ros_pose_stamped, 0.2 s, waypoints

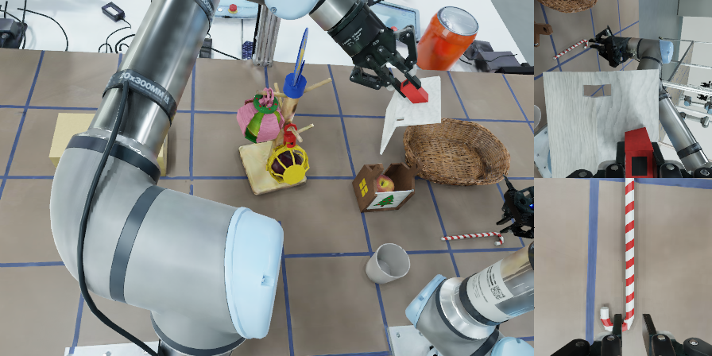R 359 -628 65, 0 1 -100, 100 7 0, 21. L 460 -159 489, -44 -78 -45, -4 -48 87, 23. Camera 1 199 954, 49 -16 -86, -8 -99 14
right_pose: {position: {x: 0.3592, y: -0.6279, z: 0.0648}, orientation: {x: -0.682, y: -0.731, z: -0.003, w: 0.001}}
right_gripper: {position: 0.0208}
left_pose: {position: {x: 0.4599, y: -0.1585, z: 0.4894}, orientation: {x: 0.841, y: -0.131, z: -0.186, w: 0.491}}
left_gripper: {position: 0.0228}

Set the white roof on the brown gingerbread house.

right_gripper: {position: 0.0211}
left_pose: {position: {x: 0.4457, y: -0.1862, z: 0.4177}, orientation: {x: 0.864, y: -0.262, z: -0.159, w: 0.401}}
left_gripper: {position: 0.0004}
